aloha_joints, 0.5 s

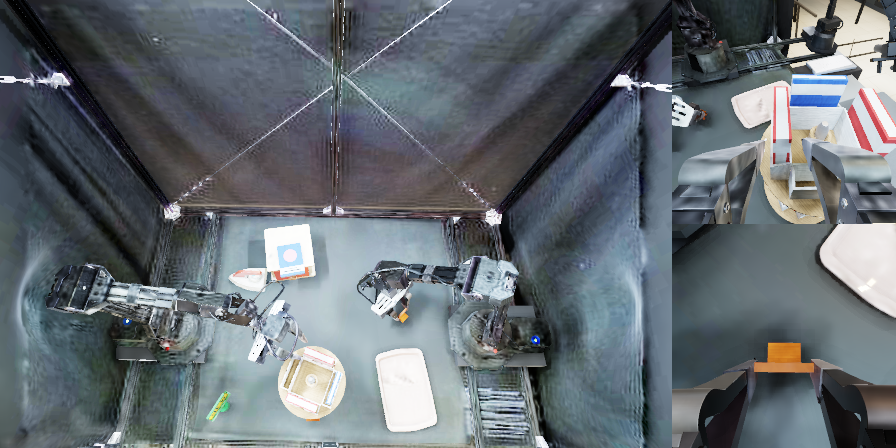R joints -23 16 27 11 76 16, 62 -217 48, -35 -38 -86, -72 69 -1, 37. L joints -3 -24 36 -35 27 40, -83 80 279, -33 -77 -55, -93 37 4, 31. Camera -224 9 1256, 44 -1 -90, 1 -100 2
[-0.058, -0.422, 0.621, -0.617, 0.480, 0.697, 0.51, -0.407, 0.275, 0.468, 0.189, 1.327, 0.276, 0.61]

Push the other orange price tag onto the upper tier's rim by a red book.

[-0.053, -0.467, 0.524, -0.414, 0.606, 0.718, 0.53, -0.424, 0.178, 0.320, 0.302, 1.488, 0.538, 0.00]
